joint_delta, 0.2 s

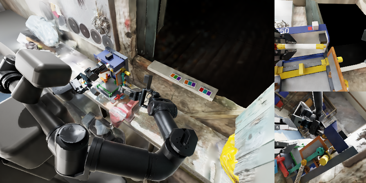R joints 113 -125 -92 -102 -91 18 46, 384 -26 163, -16 98 -13, 80 5 -60, 28. L joints -35 57 -95 -134 -65 78 22, 416 157 232, 88 -23 42, 46 15 -88, 14. Camera 12 -461 824, 48 41 -77, 65 -76 0

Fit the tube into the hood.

R500500500500500500500501 L544508547500483475491486
